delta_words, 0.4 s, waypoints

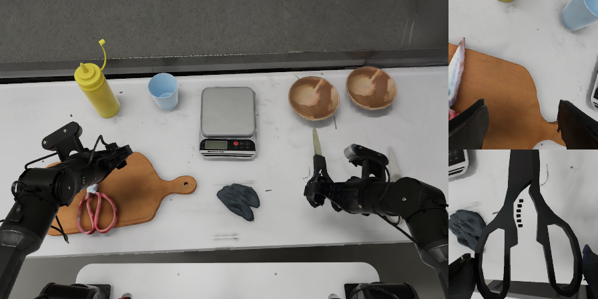R 207 742 207, -37 89 26, 90 41 -12, 90. L -252 712 277, 9 85 52, 90 -30 33, 59. Camera 863, -1 92 39, 100 1 0

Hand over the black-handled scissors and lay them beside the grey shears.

R right 67 down 51 near 2 tipaway 7 ccw 2 tipright 18 close 41 L left 61 down 34 near 25 tipnear 4 cw 7 tipleft 15 open 2
